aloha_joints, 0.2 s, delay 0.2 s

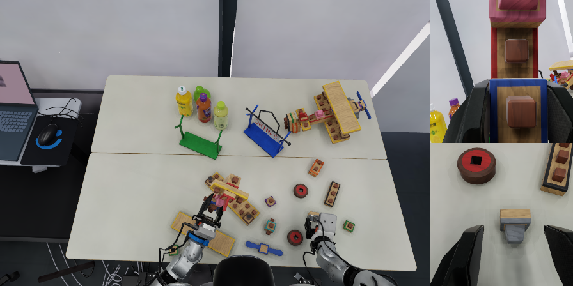R joints -16 -93 65 -27 90 -24 -30, 239 -278 62, 77 -11 -63, -15 -99 -1, 49. L joints 0 34 -26 -36 1 -11 17, 263 58 230, 83 -41 38, -32 -90 -28, 31. Camera 41 49 1048, 44 2 -90, 2 -100 -2
[0.008, 0.590, -0.458, -0.625, 0.012, -0.190, 0.293, 0.38, -0.280, -1.621, 1.130, -0.472, 1.567, -0.426, -0.526, 0.60]

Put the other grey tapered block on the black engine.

[0.008, 0.590, -0.458, -0.625, 0.012, -0.190, 0.293, 0.20, -0.269, -1.632, 1.136, -0.459, 1.574, -0.424, -0.513, 0.61]
